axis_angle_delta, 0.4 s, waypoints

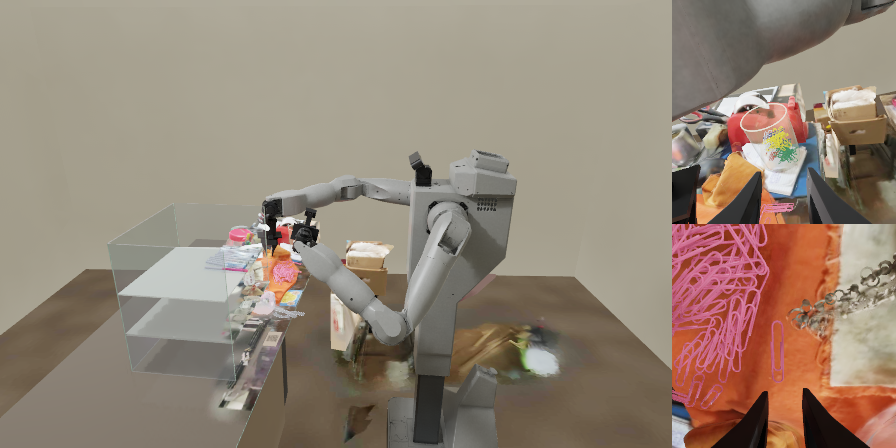R 736 78 78, 5 1 -100, 95 31 5, 21. L 565 117 216, 11 -99 -10, -96 -8 -26, 28. Base. Head 0 34. Camera 259 1782 851, 10 -93 -34, -99 -11 0

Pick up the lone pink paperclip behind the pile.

right position: 0.1 -0.5 -0.4; rotation: -0.95 0.29 0.12 0.8; gripper: 2.2
left position: 0.0 0.0 0.0; rotation: -0.49 0.87 -0.04 0.1; gripper: 2.7
base: 0.0 0.0 0.0
head: 0.0 -0.1
